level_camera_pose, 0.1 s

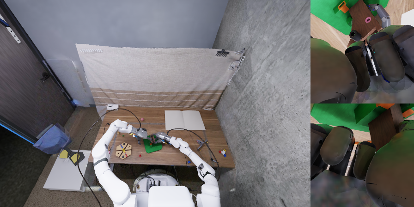R -9 1248 602, -70 68 -20, 29 3 -96, 41, tips -16 -142 237, -15 -191 238, 4 -138 136, 28 -137 128, 36 -151 114. L -86 1151 544, 1 100 0, 94 -1 34, 95, tips -67 117 222, -70 226 219, -24 140 124, -1 144 121, 16 150 113. Camera 1317, 1 74 67, 100 -1 0
R498812401430568480529503404041t500500500i500500500m500500500r500500500l500500500 L478788386501600500594499534095t500500500i500500500m500500500r500500500l500500500

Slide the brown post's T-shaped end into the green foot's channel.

R498812401430569481528502404000
